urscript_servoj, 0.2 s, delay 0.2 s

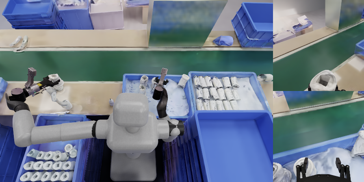R joints 2 5 -12 -128 46 60 -66, 466 -247 184, 80 -29 -53, -34 -94 1, 69. L joints -35 108 59 -71 -86 -6 -62, 401 567 301, 76 -47 -45, -55 -83 -5, 55. Camera -199 -11 1237, 47 -2 -88, -2 -100 1
servoj([0.0388, 0.0938, -0.2136, -2.2353, 0.7949, 1.0490, -1.1567]) # right
rq_move(5) # right
servoj([-0.6100, 1.8821, 1.0216, -1.2313, -1.4970, -0.1054, -1.0904]) # left
rq_move(56) # left

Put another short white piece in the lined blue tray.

rq_move(0) # right
servoj([-0.6027, 1.7348, 0.7823, -1.3683, -1.3162, 0.0169, -1.1025]) # left
rq_move(204) # left
